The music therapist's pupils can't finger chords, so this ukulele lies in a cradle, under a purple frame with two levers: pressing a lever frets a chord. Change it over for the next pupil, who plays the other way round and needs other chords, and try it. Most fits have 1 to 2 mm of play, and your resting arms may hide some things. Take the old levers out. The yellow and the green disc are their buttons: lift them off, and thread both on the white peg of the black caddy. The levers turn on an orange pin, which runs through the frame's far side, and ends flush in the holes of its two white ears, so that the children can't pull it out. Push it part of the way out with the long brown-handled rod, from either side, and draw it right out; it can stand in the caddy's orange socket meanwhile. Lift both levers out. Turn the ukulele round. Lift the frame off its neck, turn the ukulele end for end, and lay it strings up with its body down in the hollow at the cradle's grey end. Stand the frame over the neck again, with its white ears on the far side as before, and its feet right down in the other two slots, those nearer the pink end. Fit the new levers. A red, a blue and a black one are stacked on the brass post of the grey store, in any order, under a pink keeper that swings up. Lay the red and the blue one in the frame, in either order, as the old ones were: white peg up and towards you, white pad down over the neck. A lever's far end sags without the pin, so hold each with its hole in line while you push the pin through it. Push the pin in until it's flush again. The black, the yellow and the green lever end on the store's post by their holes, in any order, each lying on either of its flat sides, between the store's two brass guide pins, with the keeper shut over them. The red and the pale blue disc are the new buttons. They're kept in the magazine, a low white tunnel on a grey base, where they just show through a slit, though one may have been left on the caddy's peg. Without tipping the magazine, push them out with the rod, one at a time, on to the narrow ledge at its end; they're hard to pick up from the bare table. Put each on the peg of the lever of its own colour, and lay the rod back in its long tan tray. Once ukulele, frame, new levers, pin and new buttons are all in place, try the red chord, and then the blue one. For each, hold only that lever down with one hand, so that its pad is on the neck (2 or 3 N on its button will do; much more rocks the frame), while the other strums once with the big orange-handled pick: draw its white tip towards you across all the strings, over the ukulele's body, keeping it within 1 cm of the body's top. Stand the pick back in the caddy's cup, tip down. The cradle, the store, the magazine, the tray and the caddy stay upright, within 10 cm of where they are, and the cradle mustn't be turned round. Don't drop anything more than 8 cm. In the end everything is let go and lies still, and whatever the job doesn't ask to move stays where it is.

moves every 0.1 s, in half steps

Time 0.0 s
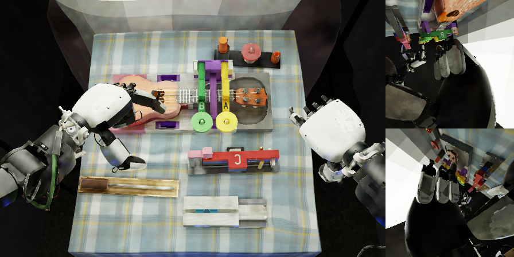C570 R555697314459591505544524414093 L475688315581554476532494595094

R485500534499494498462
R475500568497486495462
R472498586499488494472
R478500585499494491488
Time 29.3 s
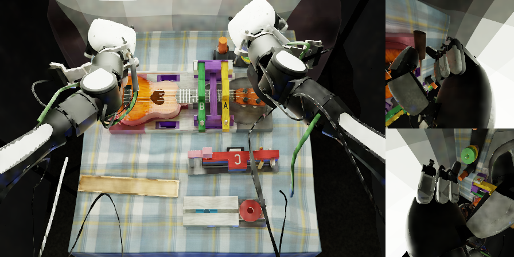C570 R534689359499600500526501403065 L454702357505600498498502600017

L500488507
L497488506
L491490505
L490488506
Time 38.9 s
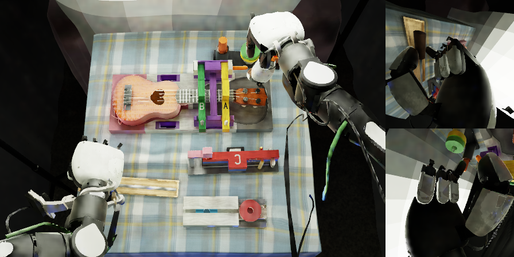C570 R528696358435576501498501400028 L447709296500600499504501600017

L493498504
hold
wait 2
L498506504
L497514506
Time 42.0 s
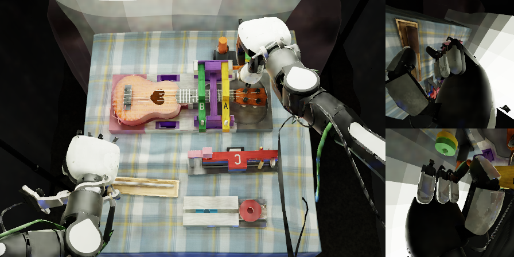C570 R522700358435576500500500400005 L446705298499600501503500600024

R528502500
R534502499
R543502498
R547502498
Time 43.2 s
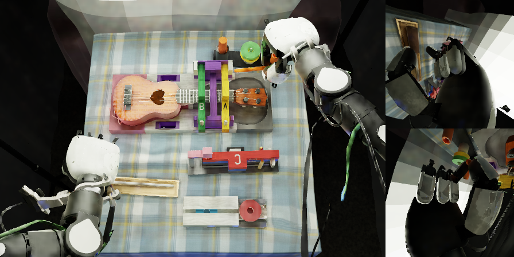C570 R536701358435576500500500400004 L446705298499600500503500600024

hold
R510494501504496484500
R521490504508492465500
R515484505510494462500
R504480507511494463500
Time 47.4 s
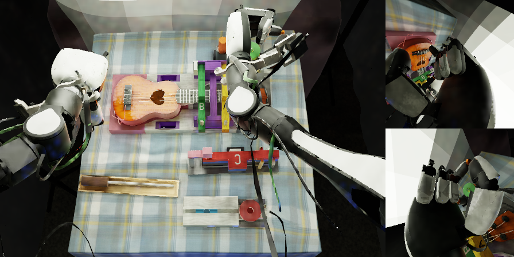C570 R543690370565568534542505409004 L447692339526597498502501600045

L509454638502498476507
L508458620501496478506
L510462603503496482505
L509478559503498489500
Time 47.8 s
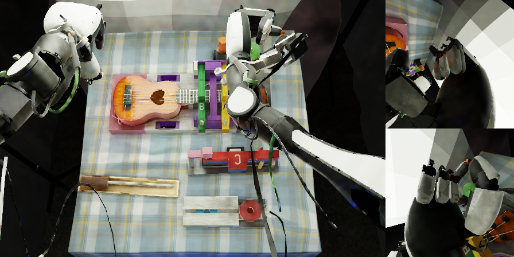C570 R543690370565568534541505409004 L447685358538593499501501600047

L509490527
L506500506
L504502502
hold
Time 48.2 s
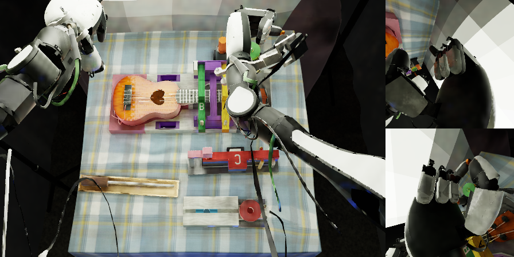C570 R543690370565568534541505409004 L448684360539592499501500600047

hold
hold
hold
R500506500
R500510500
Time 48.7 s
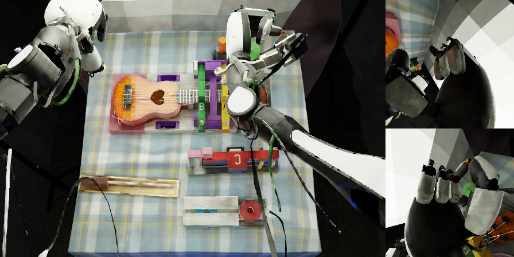C570 R543690370565568534541506409004 L448684360539592499501500600047

R500512500
R500512500
R500512500
R500512500
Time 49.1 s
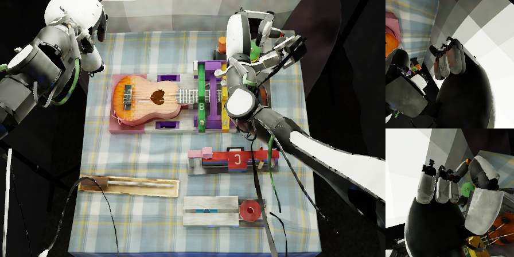C570 R543693370565568534541506409004 L448684360539592499501500600047

R500516500
R500520500
R499524498
R499522498
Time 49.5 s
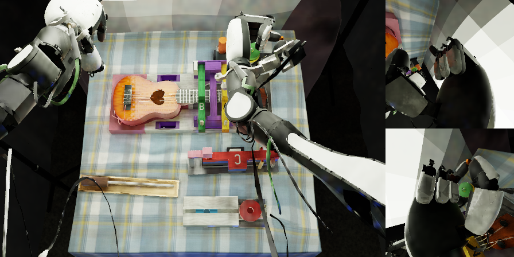C570 R543696370565568534541506409004 L448684360539592499501500600047

R497516499
R498512501
R499510498
R499506498
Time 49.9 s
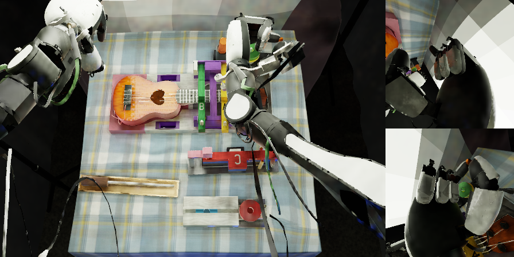C570 R543697371565568534541506409004 L448684360539592499501500600047

R499506498
R499506498
R499506498
R499506498
R499506498
R499504498
R497504499
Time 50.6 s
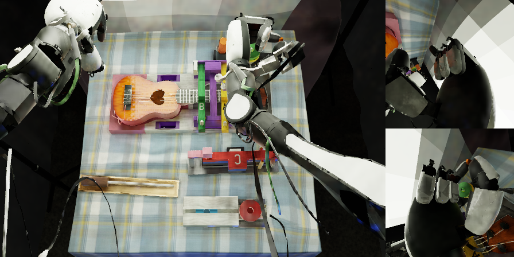C570 R543697371565568534541506409004 L448684360539592499501500600047

R499504498
R499504498
R499502498
R499502498
hold
R499502498498500501525
R499502498498500501525
R499500498498500501519
R498498501500500500512
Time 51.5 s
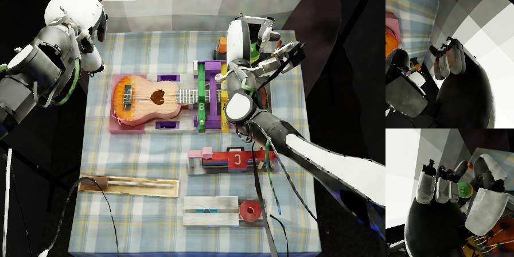C570 R543698371565568533541506409016 L448684360539592499501500600047

R495494499500500500509
R491490496500500500507
R472476484497502511506
R454460473495504524505
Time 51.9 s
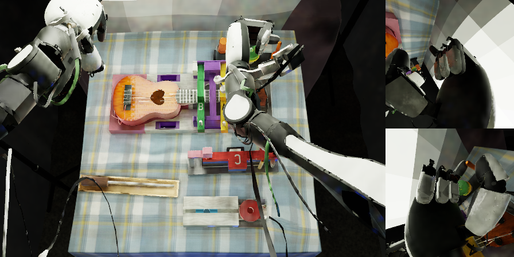C570 R542698368564571530539503408019 L448684360539592499501500600047

R451460468492508549510
R460462468490512566510
R482464469488516570516
R502464471487520568514
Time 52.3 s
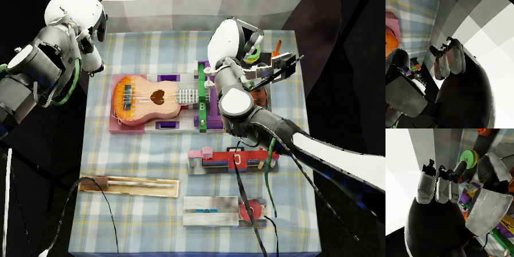C570 R530696360534592520534508406025 L448684360539592499501500600047

R502466471487520568516
R497468472488518570513
R494470471488516570515
R497472472487518568512
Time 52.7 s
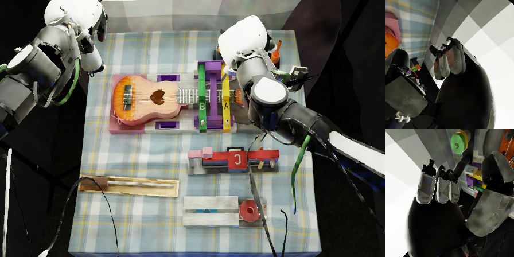C570 R526693352481598505516508402038 L448684360539592499501500600047

R500472472487518568510
R499474470487518568507
R499474470486518566506
R500476472486518566505
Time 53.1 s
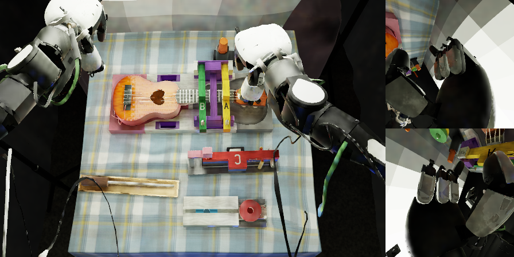C570 R522690346441581499504501400041 L448684360539592499501500600047

R493492481491512547505
R491506489496508525505
R495504499500506512505
R497496502
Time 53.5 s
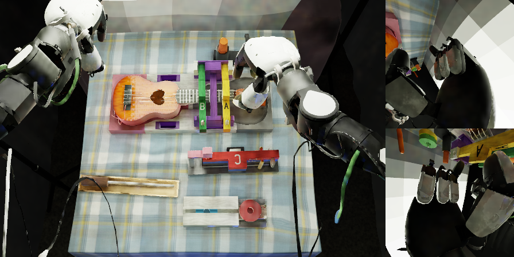C570 R520691342423564499498495400042 L448684360539592499501500600047

R502490508
R503488510
R502488508
R502488508
R504490507
R503494505
R502496503
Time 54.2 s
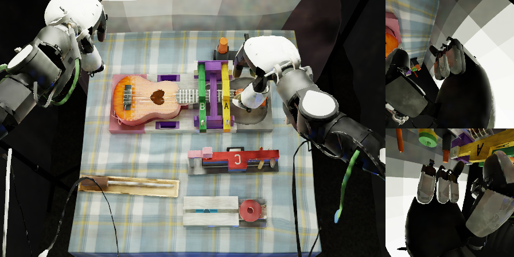C570 R520691343423564499498496400042 L448684360539592499501500600047

hold
hold
R491508501
R480518502500498500500
R475522501
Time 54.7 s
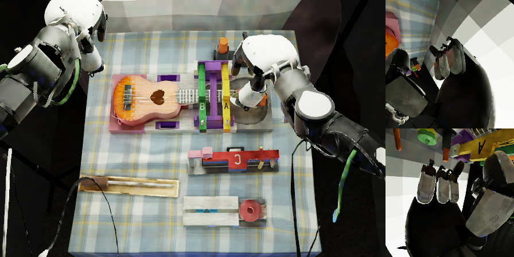C570 R518691343423563500497497400042 L448684360539592499501500600047

R473524497
R482516497
R490510499
R496506500499500498460
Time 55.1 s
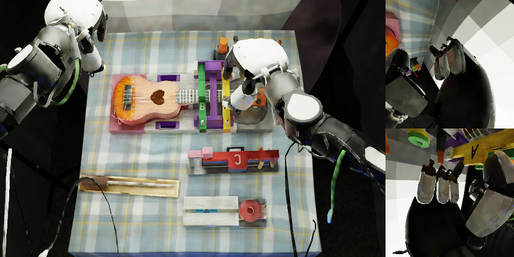C570 R515694343423564499499496400038 L448684360539592499501500600047

R497506499499500498460
R499504498500500500470
R499504498500500500470
R499504498500500500470
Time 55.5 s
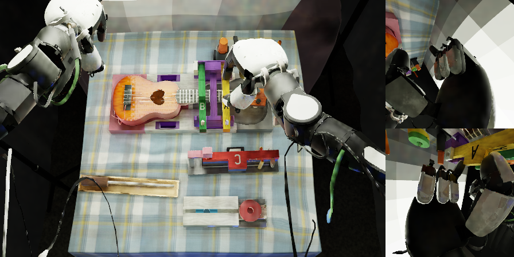C570 R515694343423563499498496400034 L448684360539592499501500600047

hold
hold
hold
R499504498499500498514
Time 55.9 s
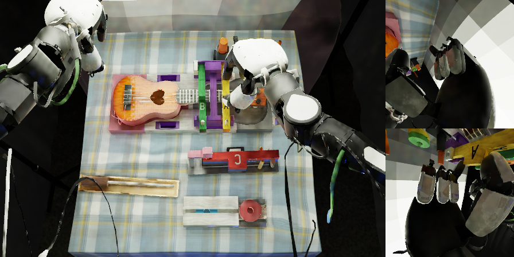C570 R515694343423563499498497400034 L448684360539592499501500600047

R499504498500500500509
R499504498500500500507
hold
R502502499
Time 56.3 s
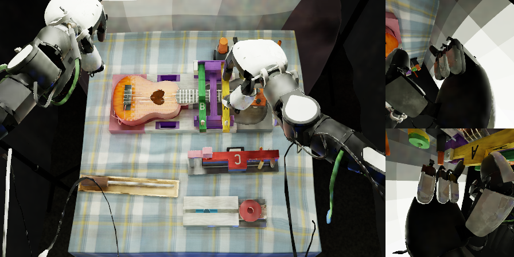C570 R515694343423564499498497400035 L448684360539592499501500600047

R502504499
R502504499
R503504501
R503504501500500500464
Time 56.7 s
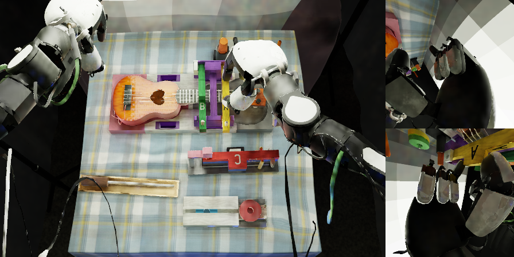C570 R514695343423563499498496400035 L448684360539592499501500600047

R502506499500500500464
R503504501499500498469
R503504501499500498469
R503504501499500498469
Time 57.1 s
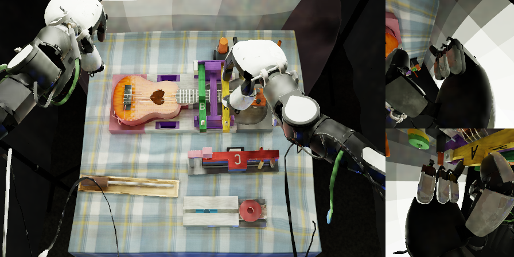C570 R514695343423563499498496400035 L448684360539592499501500600047

R503504501
R502504499
R502504499
R502504499
R502504499
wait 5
R501480495
R501456490
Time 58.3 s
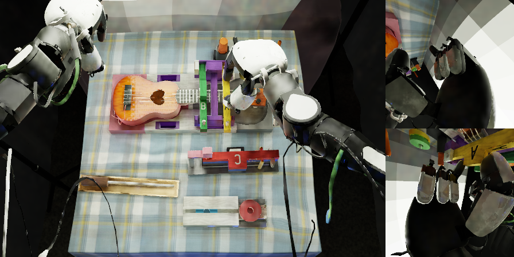C570 R515694342424565498498495400034 L448684360539592499501500600047

R499436491
R499424494503500505490
R488408488512496500490
R477398476517488493490
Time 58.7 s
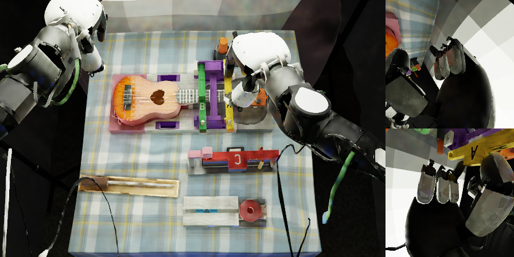C570 R515683340428569498501498400034 L448684360539592499501500600047

R448426447530472480490
R428460424540460470490
R418486404542452461490
R414488397541450460490
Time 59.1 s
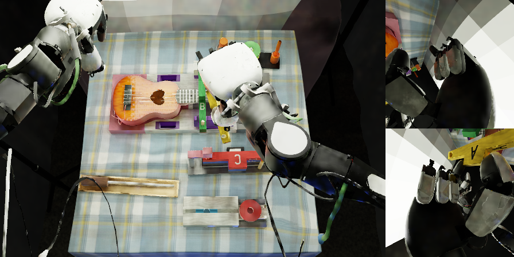C570 R505676328447585502528520406034 L448684360539592499501500600048

R413486398544452460490
R414486400544452460490
R413488398541450460490
R411488399542450461490
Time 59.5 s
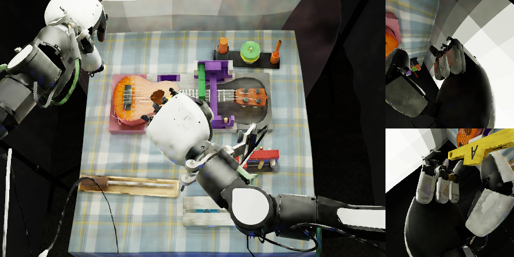C570 R492676311475595518563530429034 L448684360539592499501500600048

R411488399541450462490
R412490397541450462490
R412488397541452462490
R412490397539452461490
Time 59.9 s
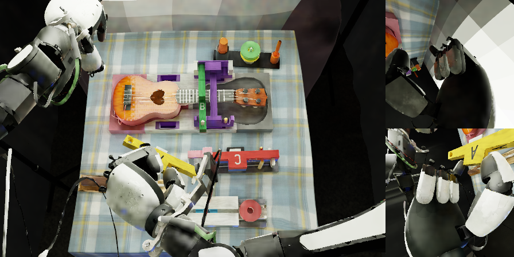C570 R478676294497590543590521462034 L448684360539592499501500600048

R411492395538450462490
R411496395536450463490
R432542419527464475490
R452588442515476486490
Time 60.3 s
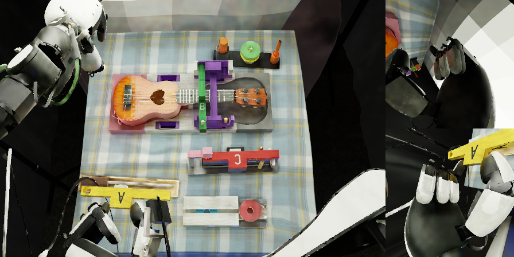C570 R464680277501578563600504493034 L448684360539592499501500600048

R479626473505490493490
R493634495
R496612505
R498592508
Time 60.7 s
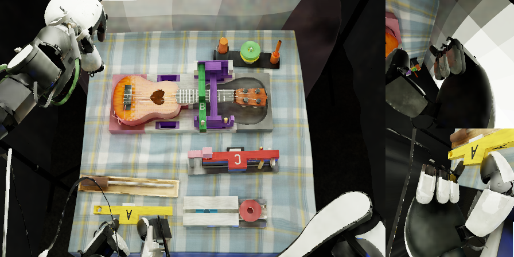C570 R464706275504577563600500494034 L448684360539592499501500600048

R494564506
R492540507
R492518507
R492506507
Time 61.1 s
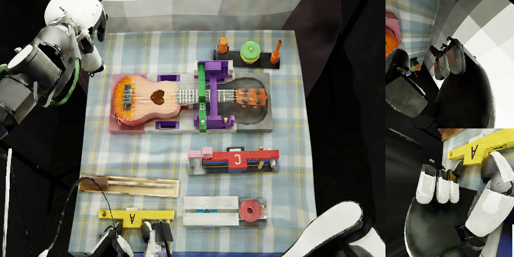C570 R464714275503577564600500495034 L448684360539592499501500600048

R494498506
R495494507
R495492507
R495492507
R495492507
R495492507
